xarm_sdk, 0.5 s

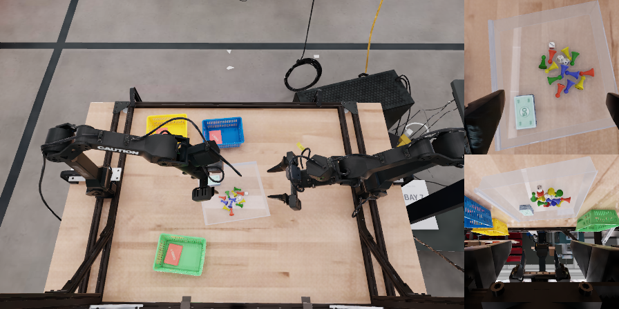R -10 -114 135, 2 87 -49, -100 3 1, 80. L 1 63 152, 0 -48 -88, -100 -1 0, 80. Camera -315 5 1036, 41 1 -91, 1 -100 -1
right.set_servo_cartesian([-10.3, -114.1, 135.2, 178.9, 60.8, -92.4])
right.set_gripper_position(850)
left.set_servo_cartesian([1.2, 62.6, 151.8, 179.8, -28.9, -89.6])
left.set_gripper_position(850)

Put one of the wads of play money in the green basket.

right.set_servo_cartesian([-71.6, -77.9, 80.0, 177.6, 52.5, -85.3])
left.set_servo_cartesian([1.2, 62.5, 151.9, 179.7, -28.9, -89.5])
